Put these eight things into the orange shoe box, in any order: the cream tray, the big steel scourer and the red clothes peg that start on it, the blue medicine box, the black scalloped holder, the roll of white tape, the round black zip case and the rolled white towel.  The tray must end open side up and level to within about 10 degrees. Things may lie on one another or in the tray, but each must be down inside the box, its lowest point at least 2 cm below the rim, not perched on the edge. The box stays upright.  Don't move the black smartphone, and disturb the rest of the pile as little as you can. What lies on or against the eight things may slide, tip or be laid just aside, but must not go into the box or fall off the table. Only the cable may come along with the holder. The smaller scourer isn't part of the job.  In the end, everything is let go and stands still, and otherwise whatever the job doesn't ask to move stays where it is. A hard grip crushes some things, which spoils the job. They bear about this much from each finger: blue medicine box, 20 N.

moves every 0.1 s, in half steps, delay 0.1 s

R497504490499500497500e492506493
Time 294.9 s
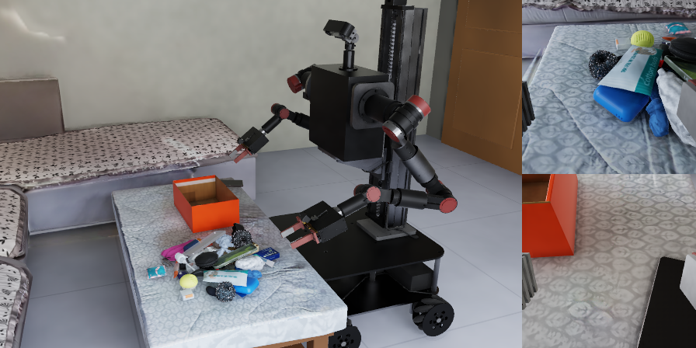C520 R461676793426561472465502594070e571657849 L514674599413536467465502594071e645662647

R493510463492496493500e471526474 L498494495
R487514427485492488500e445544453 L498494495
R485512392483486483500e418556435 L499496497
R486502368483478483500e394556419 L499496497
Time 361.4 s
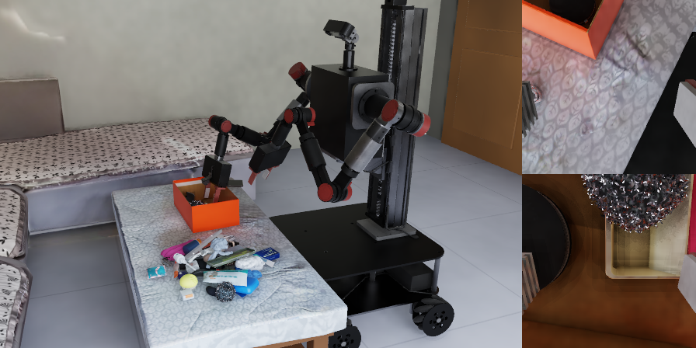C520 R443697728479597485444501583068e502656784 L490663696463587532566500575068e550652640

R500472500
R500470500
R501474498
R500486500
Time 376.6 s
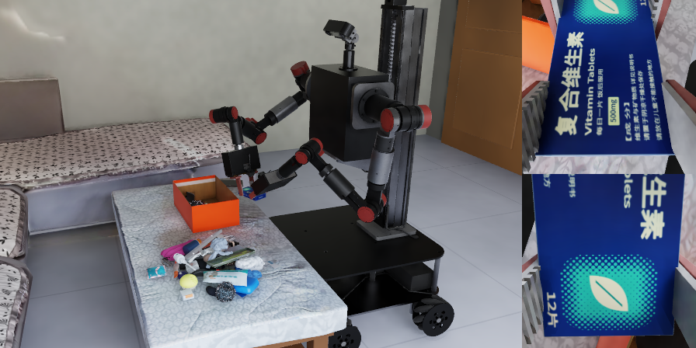C520 R481680706518596479427499431050e489644778 L489678696449567554573499569050e583670645

hold
L500500500501500498514
L500500500500500500514
L500500500500500500508
hold
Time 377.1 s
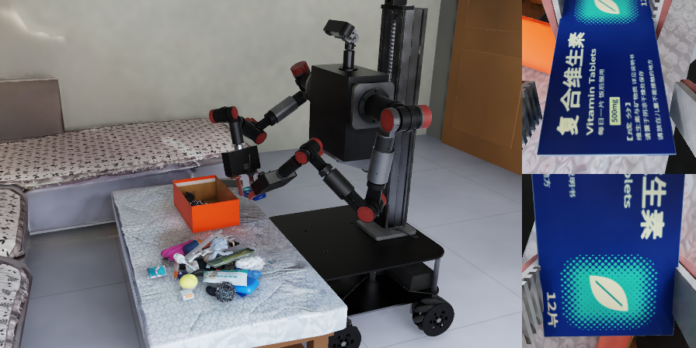C520 R481680706518596479427499431050e489644778 L489678696449567554573499569063e583670645

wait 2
L506494496
L510488491
L511486489
L507492492
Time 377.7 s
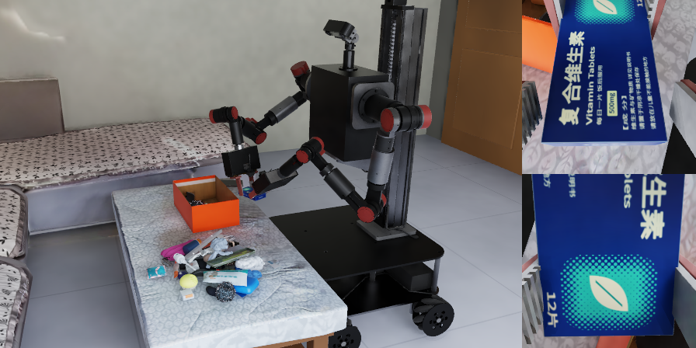C520 R481680706518596479427499431050e489644778 L491676695449567554573499569063e583670644

L505492493
Re514506492 L507490494
Re516506491 L507490492
L507490492
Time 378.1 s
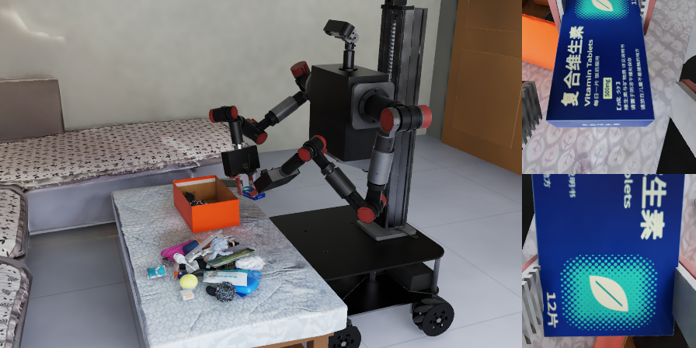C520 R480680706517596479427498431050e490644777 L492674694449567554573499569063e583670644

L504492495
L503492497500500500507
L503492499502500501507
L501492498
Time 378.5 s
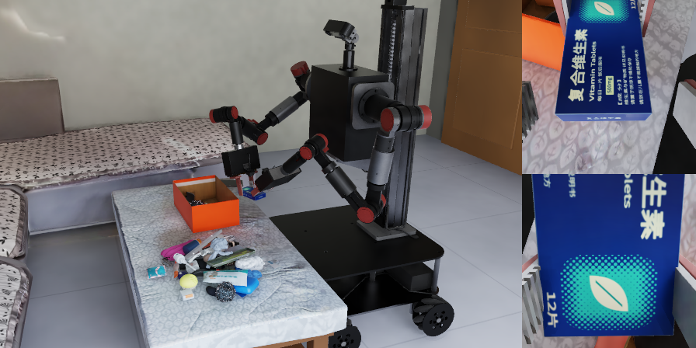C520 R481680705518596479427498431050e490644776 L493673693449567554573499569068e582670643

L501492498
Re514506490 L500492500
Re516506491 L500492500
L501492498
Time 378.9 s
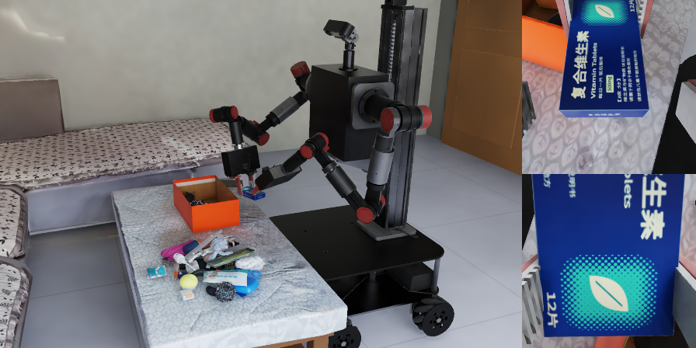C520 R480680706517596479427498431050e492645776 L493671692449567554573499569070e582670643

L501494498
L500494500
L500494500
L502492501
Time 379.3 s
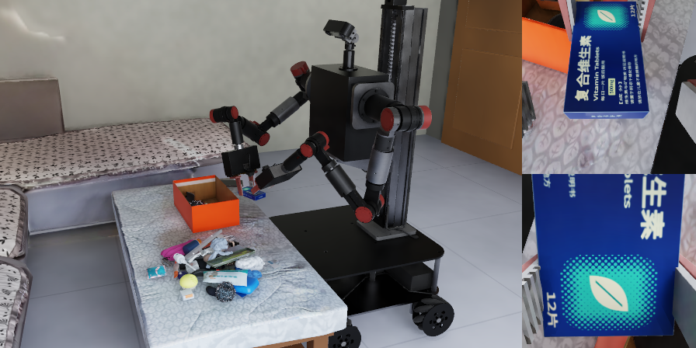C520 R481680705518596479427498432050e492645775 L493670692449567554573499569070e581669643

L502492501
L501492498
Re514504492 L501494498
Re514504490 L500496500
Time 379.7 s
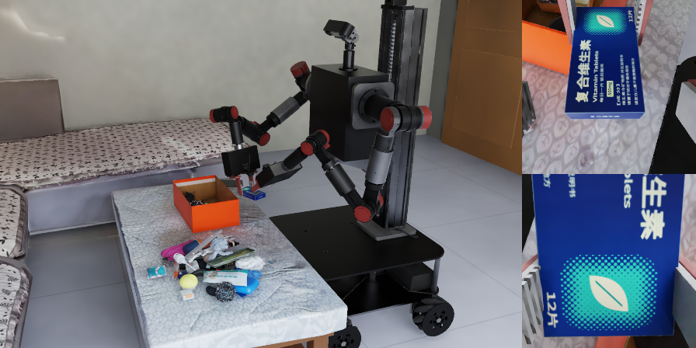C520 R480680706517596479427498431050e493645775 L494668692449567554573499569070e580669643

hold
hold
hold
hold
R452500514500506500500e485490507
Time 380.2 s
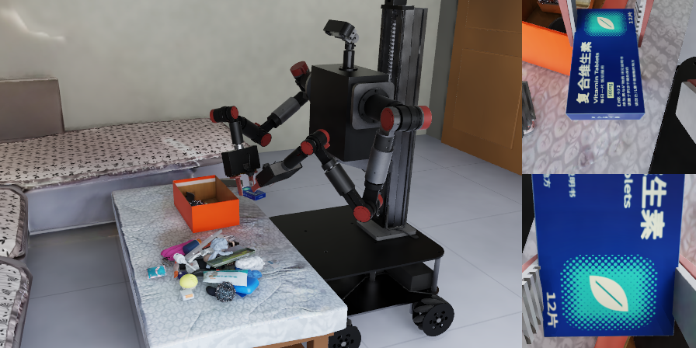C520 R481680705518596479427498431050e493644775 L494668692449567554573499569070e580669643

R352496551504520501500e444466524
R289486587504532500500e417442537
R335482581503526499500e433450535
R430490538500512500500e470476516
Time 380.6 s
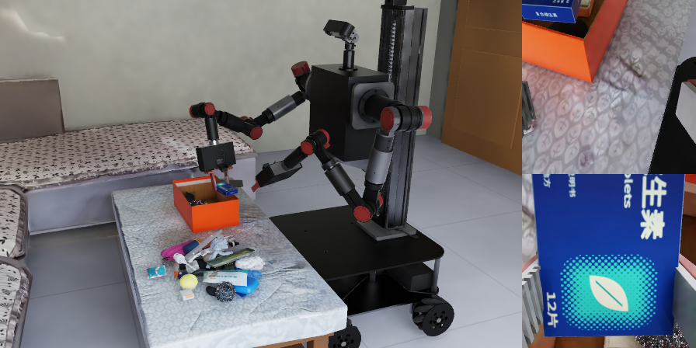C520 R452678717515596478418500443050e484639779 L494668692449567554573499569070e580669643

R486498508
hold
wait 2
R503536503e509516505
R507604509e526548521
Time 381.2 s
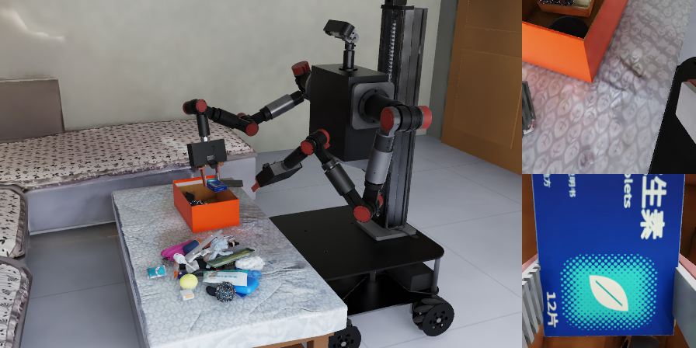C520 R446679720514596477416499445050e481637781 L494668692449567554573499569070e580669643

R511620515e533554525
R509562510e518526513
R503514503
hold
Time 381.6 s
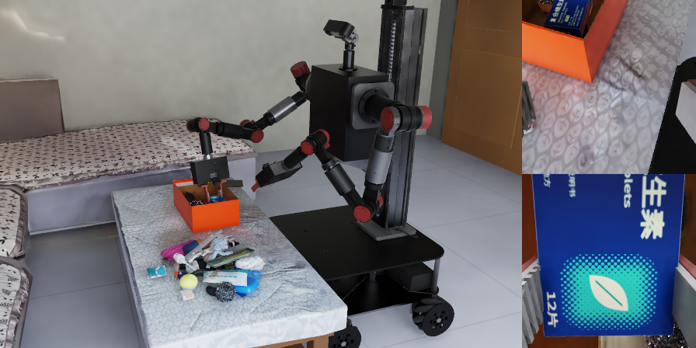C520 R448696722515597478416500445050e486644784 L494668692449567554573499569070e580669643

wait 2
R497510497
R493522491
R492524488501498498500
R497514492
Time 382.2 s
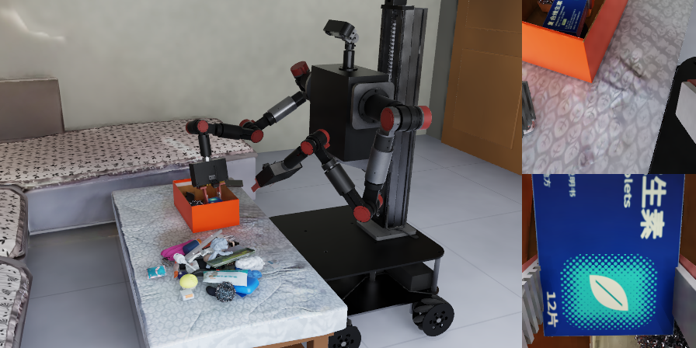C520 R447698721515596478416500445050e485644784 L494668692449567554573499569070e580669643

R499514497
R500520500
R500514500502500501514
R500504500502500501514
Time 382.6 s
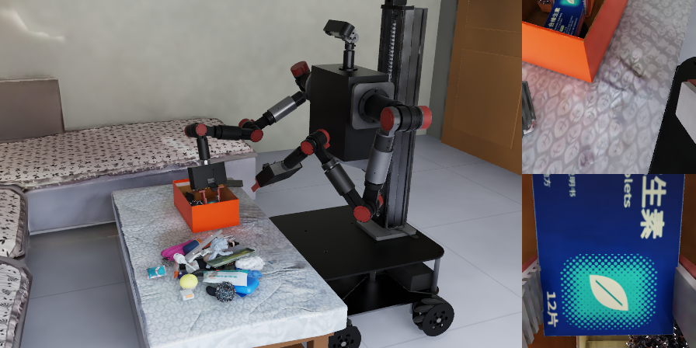C520 R446701720515596478417500445053e485643783 L494668692449567554573499569070e580669643

R500500500500500500507
hold
hold
hold
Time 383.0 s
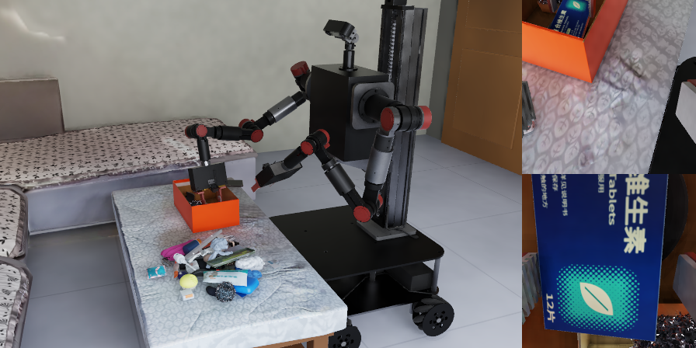C520 R446702720515597478417501445063e485643783 L494668692449567554573499569070e580669643

R499488504
R496476505
R496476505
R497476503500500500507
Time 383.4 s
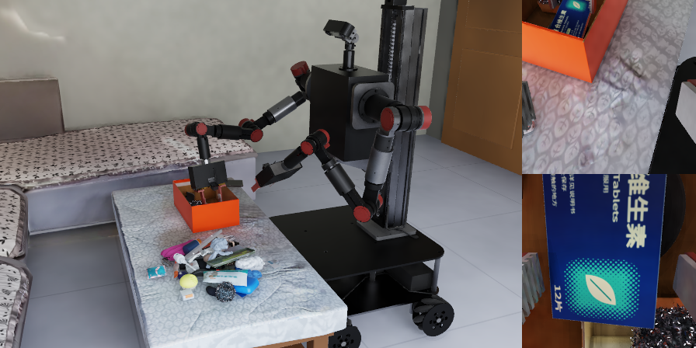C520 R446699721515597479417501444063e485643783 L494668692449567554573499569070e580669643

R499474502500500500507e502494490
R500470500e502494488
R500470500
R500480500
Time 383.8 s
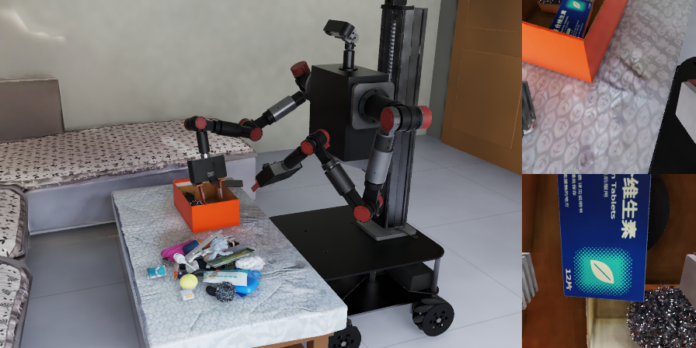C520 R446694721515597479417501444070e485642782 L494668692449567554573499569070e579669643

R500480500
R500476500
R498472499
R500472500
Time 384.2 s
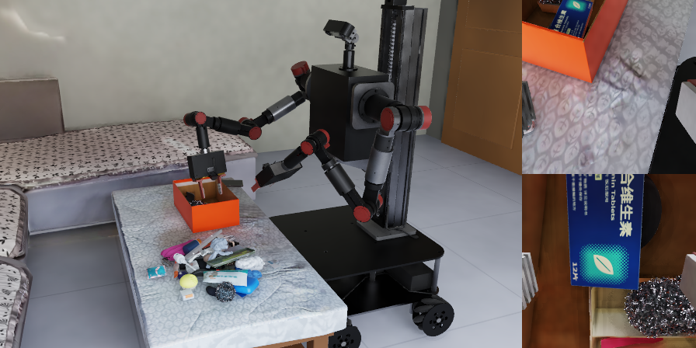C520 R446689721515597479417501444070e484640782 L494668692449567554573499569070e579669643

R500474500
R500486500
hold
Re507502492
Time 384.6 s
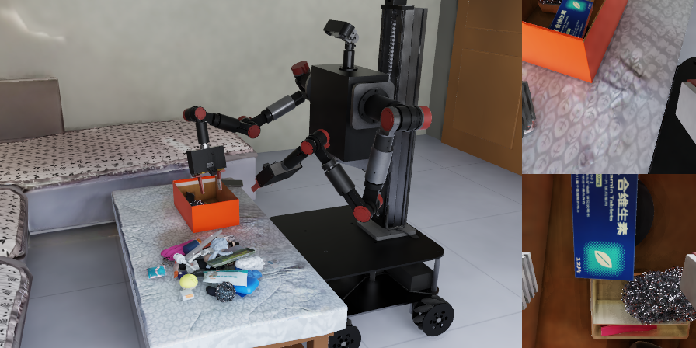C520 R446685722515597479417501444070e483639781 L494668692449567554573499569070e579669643

Re507502492
hold
L498504495498496499500e502500501
L492514482500486496500e508502501
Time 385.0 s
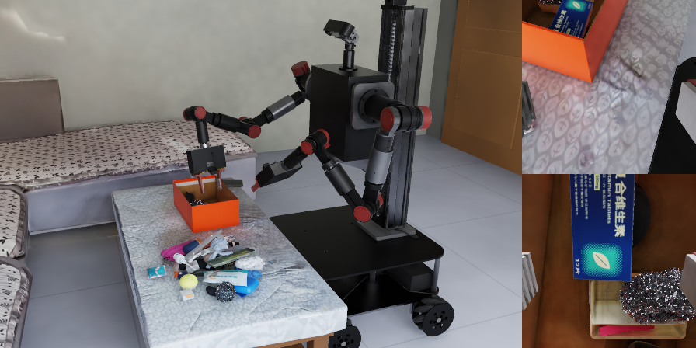C520 R445684721515597478417500444070e483638780 L493668692449567554572499569070e580669643

L486528463501474492500e517506500
L485542445501464487500e526508499
L483552427499454487500e532510499
L486558413499446487500e540510500
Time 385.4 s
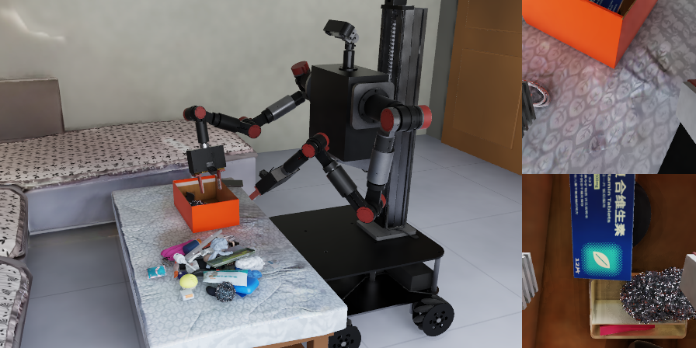C520 R445684721515597479417500445070e483638780 L490674683443570543555494583070e583670643

L492562403498442489500e547510501
L500560393497438492500e551510500
L508554388495438496500e554508499
L517548389494440498500e554506499
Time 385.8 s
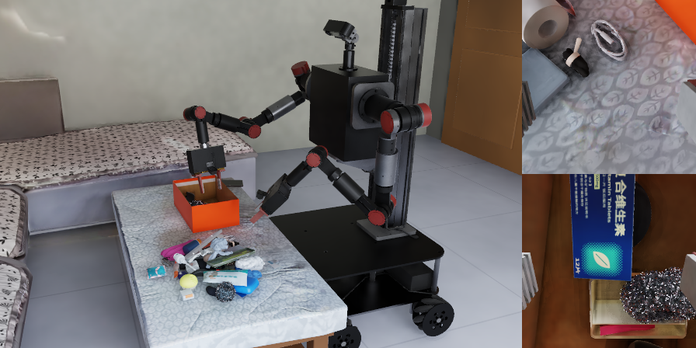C520 R445684721515597479417500445070e483638780 L489686662435575514513493599070e593672643

L523538393493442502500e553504501
L528528399491448507500e553504501
L530518411490456509500e551502500
L531510424490462509500e545500500
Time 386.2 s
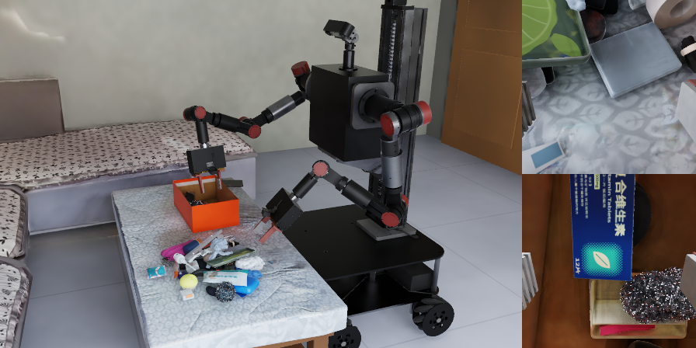C520 R445684721515597479417500445070e483638780 L493693640433573483472497596070e603673644

L528504438489468511500e539498500
L522500453491476512500e534498500
L517498468493484508500e523498500
L511498483497492503500e513500501
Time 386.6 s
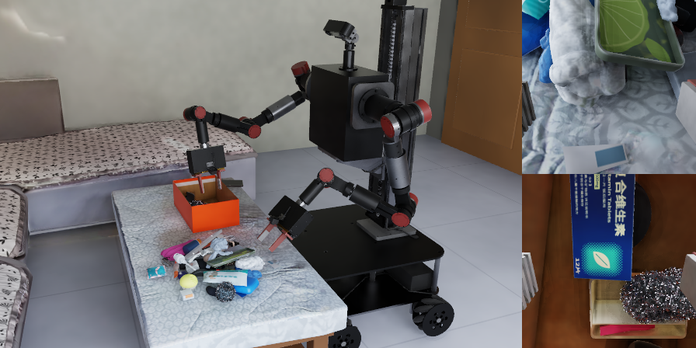C520 R445684721515597479417500445070e483638780 L498694628434566464452499587070e611673644

L505500493e504500500
hold
hold
hold
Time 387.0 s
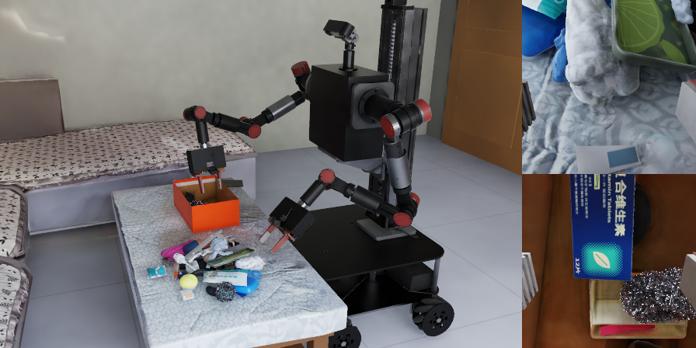C520 R445684721515597479417500445070e483638780 L499694626434565462450500586070e612673643

hold
L493508495
L488518491
L486522491
L486520491
L486520491
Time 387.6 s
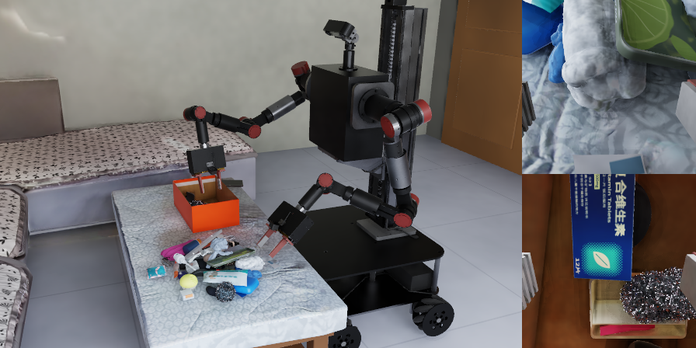C520 R445684721515597479417500445070e483638780 L497697625435565462449500586070e612673642

L485520490
L485520490499500502500
L486516492
L486516492
